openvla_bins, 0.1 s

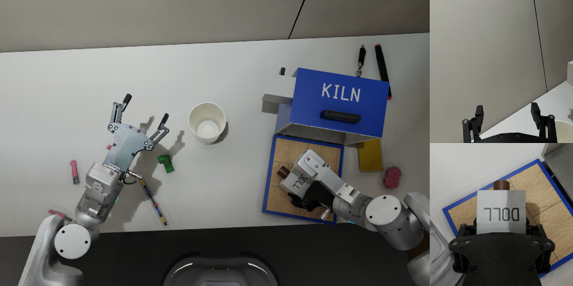R 208 103 804, -37 -13 92, 63 -76 15, 58. L -131 -60 637, 44 -89 12, 89 45 10, 70. Camera 866, -1 -19 -98

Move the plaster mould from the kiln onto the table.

112 128 128 129 127 115 162 128 128 128 128 128 128 255
